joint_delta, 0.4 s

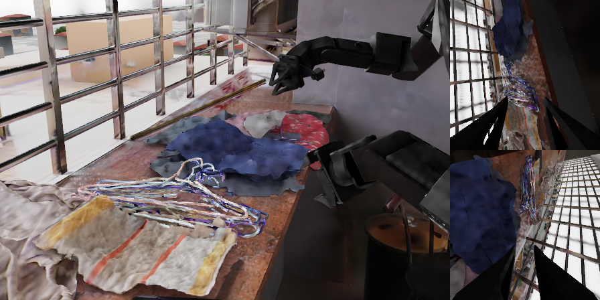R joints -25 62 23 -100 47 27 -52, 432 -289 224, 39 79 -47, 18 43 88, 31. L joints -14 -51 -21 140 -34 -38 -18, 250 151 135, 64 -55 -53, -51 21 -83, 62. Camera 132 1018 492, 31 -90 -32, -95 -32 0

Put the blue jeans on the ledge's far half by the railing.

R606505537624571312421526 L500500500500500500500499
